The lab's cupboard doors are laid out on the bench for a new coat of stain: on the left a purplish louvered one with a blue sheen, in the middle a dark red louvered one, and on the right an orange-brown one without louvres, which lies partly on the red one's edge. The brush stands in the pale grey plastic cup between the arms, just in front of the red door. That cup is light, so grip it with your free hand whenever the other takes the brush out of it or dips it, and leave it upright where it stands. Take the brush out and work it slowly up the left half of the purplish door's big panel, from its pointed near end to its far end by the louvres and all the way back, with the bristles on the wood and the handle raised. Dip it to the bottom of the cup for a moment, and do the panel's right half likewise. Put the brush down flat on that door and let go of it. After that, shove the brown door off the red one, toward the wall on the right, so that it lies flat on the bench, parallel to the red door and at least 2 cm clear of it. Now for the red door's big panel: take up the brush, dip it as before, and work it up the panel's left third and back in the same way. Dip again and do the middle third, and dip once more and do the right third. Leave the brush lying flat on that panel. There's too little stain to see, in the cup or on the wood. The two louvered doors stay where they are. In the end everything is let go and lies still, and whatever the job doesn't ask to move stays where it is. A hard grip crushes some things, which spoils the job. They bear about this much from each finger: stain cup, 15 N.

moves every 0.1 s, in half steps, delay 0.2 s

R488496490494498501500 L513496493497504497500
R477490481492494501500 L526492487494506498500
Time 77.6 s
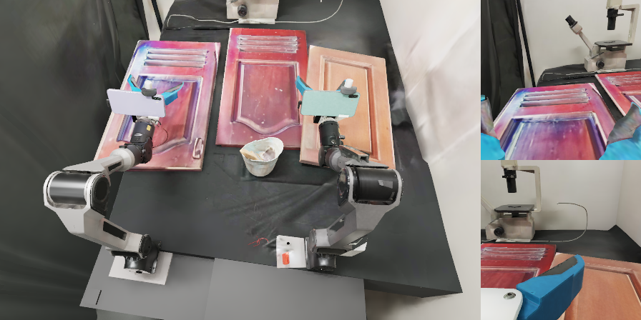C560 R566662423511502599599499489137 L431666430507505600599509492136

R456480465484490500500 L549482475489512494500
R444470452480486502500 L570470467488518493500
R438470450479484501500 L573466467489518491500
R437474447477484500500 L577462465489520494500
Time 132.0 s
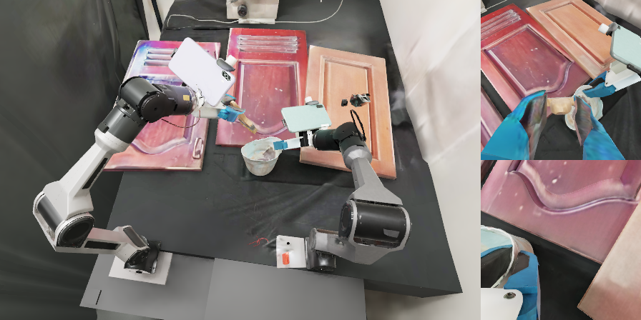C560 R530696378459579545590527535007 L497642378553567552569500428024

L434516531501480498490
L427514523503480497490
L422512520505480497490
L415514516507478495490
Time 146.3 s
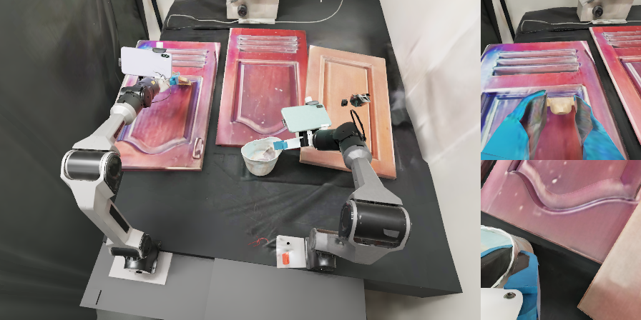C560 R530696378459579545590527535007 L438679449513550586599500485024

L502508520
L504508521499500502490
L504508521
L504506521
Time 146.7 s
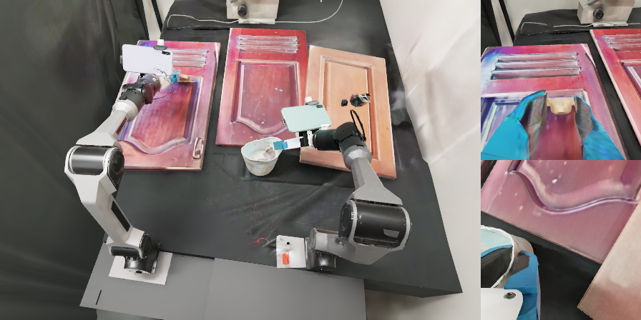C560 R530696378459579545590527535007 L438679452513549586599500485024

L505506522
L505506522497500500490
L505506519
L499508507
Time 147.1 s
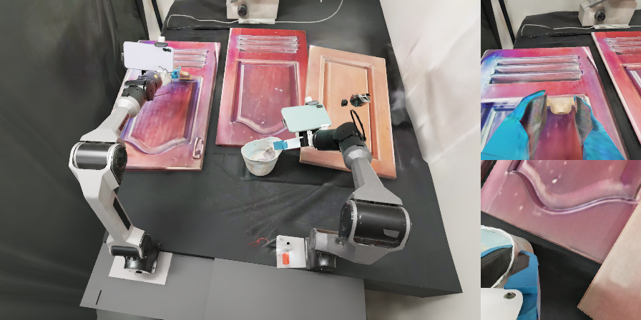C560 R530696378459579545590527535007 L438679456513548587599500485024

L493508492494498501490
L490508484494498501490
L485508477494498501490
L480510474493498502490
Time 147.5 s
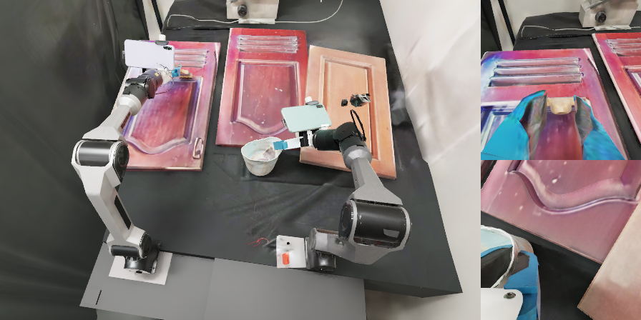C560 R530696378459579545590527535007 L437679457512548587599500486024

L481510472492498504490
L481510472492498501490
L485512470492498501490
L488512467492498501490
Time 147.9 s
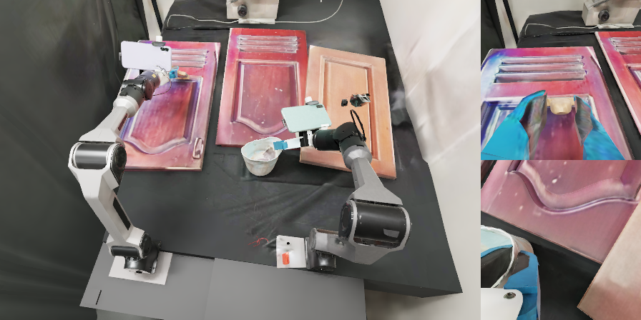C560 R530696378459579545590527535007 L435679455511549586599500487024

L491512467492498501490
L494512467493500499490
L492512465493500502490
L492514465493500502490
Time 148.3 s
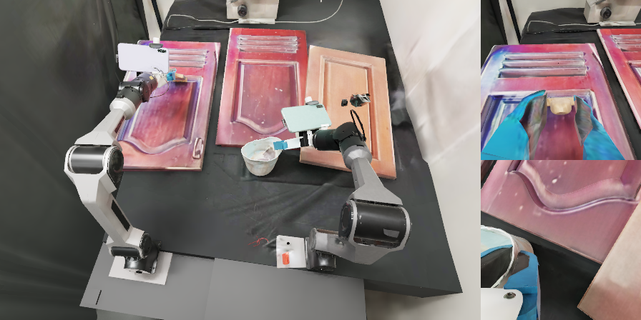C560 R530696378459579545590527535007 L433679451510550586599500488024

L494514467494498501490
L495514468494500501490
L495512468494500501490
L495512468493500502490
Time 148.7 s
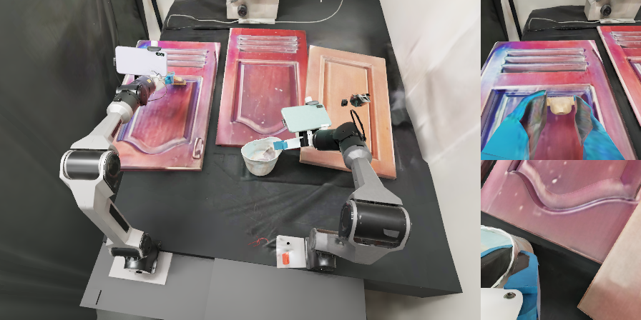C560 R530696378459579545590527535007 L432679447510551585599500488024

L498514468493500499490
L498514468493500499490
L496514466494500501490
L498514465494500501490
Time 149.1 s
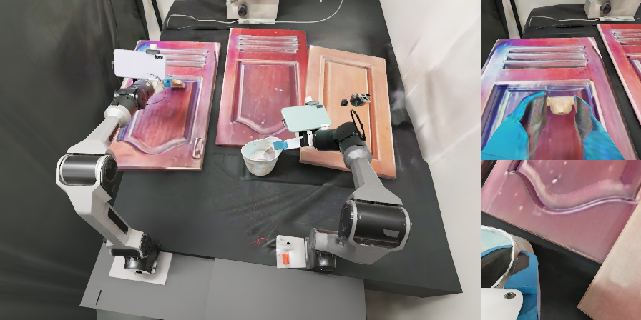C560 R530696378459579545590527535007 L432678443510552585599500488024

L499514473494500501490
L499514473494500501490
L497514472494500501490
L498514468493500499490
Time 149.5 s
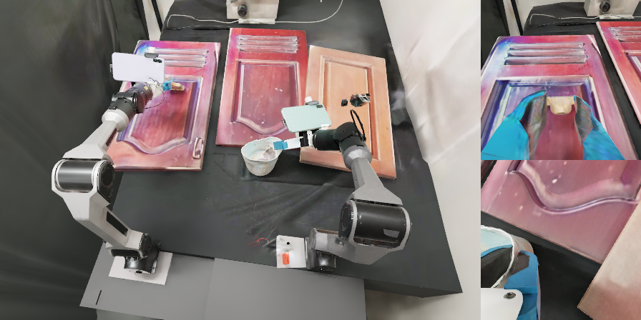C560 R530696378459579545590527535007 L432678440510552585599500488024

L498514468493500499490
L498514468494500501490
L498514465494500501490
L498514465494500501490
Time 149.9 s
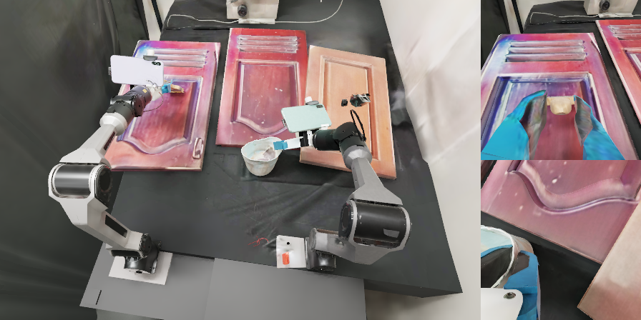C560 R530696378459579545590527535007 L431678436510552585599500488024

L499514473493500499490
L499514473493500499490
L498514470494500501490
L498514465494500501490
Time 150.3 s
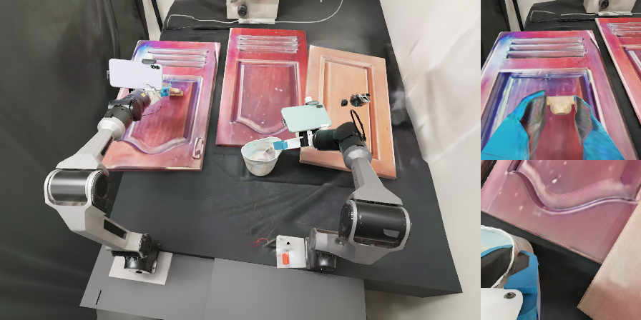C560 R530696378459579545590527535007 L431678433510553584599500488024

L498514465493500499490
L498514468493500499490
L499516466492500501490
L499516466493500502490
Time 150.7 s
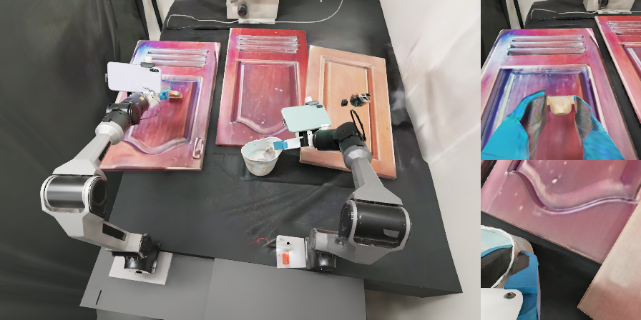C560 R530696378459579545590527535007 L431678429510553584599500488024

L500516472494500501490
L501516470494500501490
L502516468494500501490
L502516466492502501490
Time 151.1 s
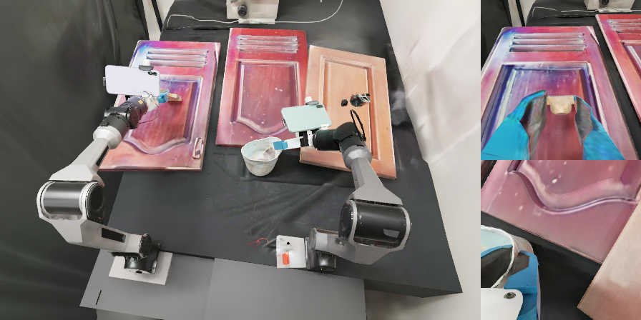C560 R530696378459579545590527535007 L430678425509553584599500489024

L502516466492502501490
L502516466493502502490
L500516464493500499490
L500516464493500499490
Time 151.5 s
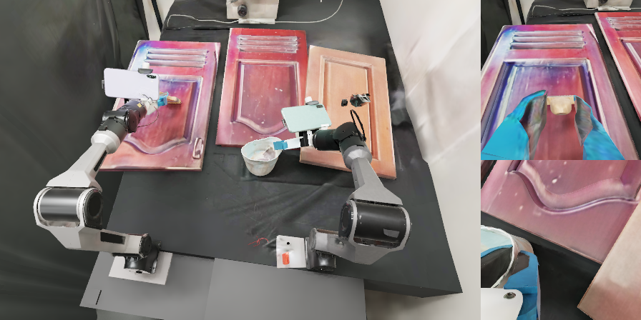C560 R530696378459579545590527535007 L430678422509554584599500489024

L500516472493500499490
L500516469492500501490
L500516469492500501490
L500516464492500501490
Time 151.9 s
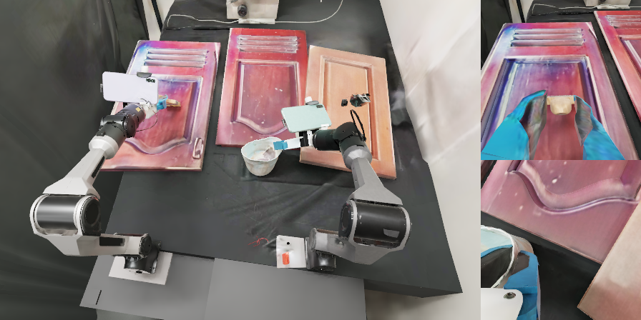C560 R530696378459579545590527535007 L430678419509554584599500489024

L499516463493500499490
L499518463492500501490
L500516464493502502490
L499518463492500501490
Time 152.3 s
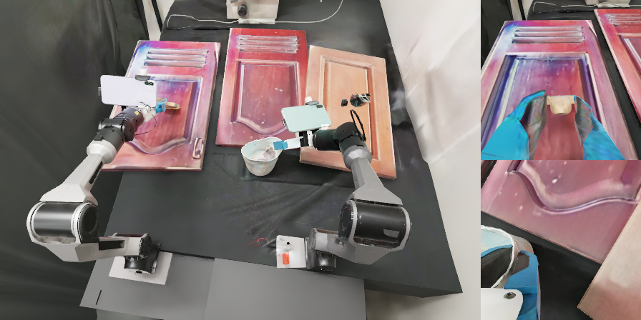C560 R530696378459579545590527535007 L429678415509554583599500489024

L500518469492500501490
L500518469492500501490
L500518469493500502490
L500518464493502502490
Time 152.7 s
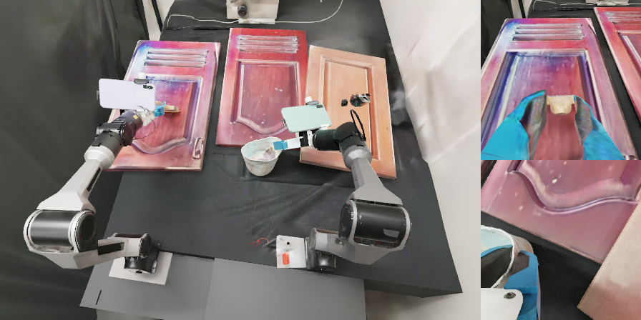C560 R530696378459579545590527535007 L429678412509555583599500489024

L500518464492502501490
L502518463492502501490
L500518462493500499490
L499518463493500499490
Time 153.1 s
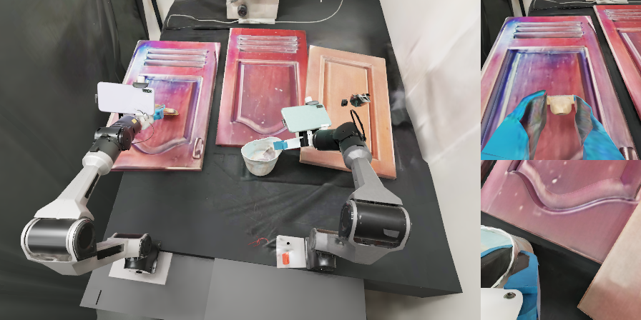C560 R530696378459579545590527535007 L429678408509555583599500489024

L498518470493500499490
L498518470492500501490
L501518467492500501490
L498518465492500501490
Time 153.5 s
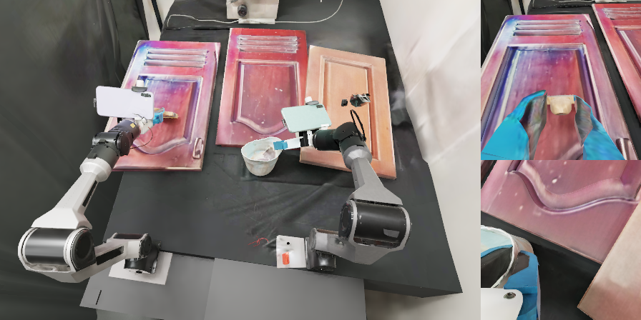C560 R530696378459579545590527535007 L429678405510555583599500488024

L496518463492500501490
L497520462492500501490
L497520462492500501490
L497518462492500501490
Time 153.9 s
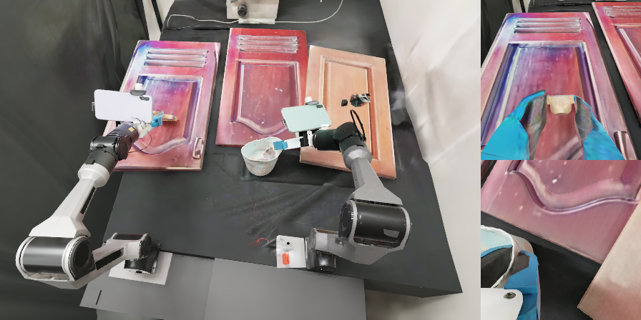C560 R530696378459579545590527535007 L429678401509556583599500489024

L497518469492500501490
L497520469492500501490
L498518468492500501490
L498520465492500501490
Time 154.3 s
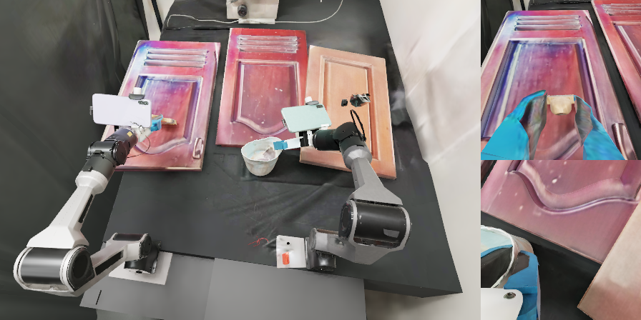C560 R530696378459579545590527535007 L429678397509556582599500489024

L499520463492500501490
L497520462492500501490
L496520463492500501490
L496520463492500501490
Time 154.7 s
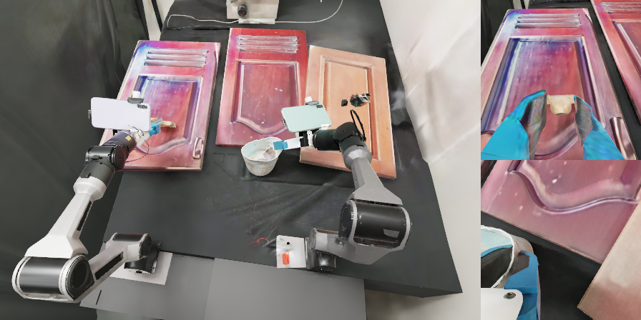C560 R530696378459579545590527535007 L428678393509556582599500488024

L497520469492500501490
L497520469492500501490
L498520468492500501490
L499520463490500500490
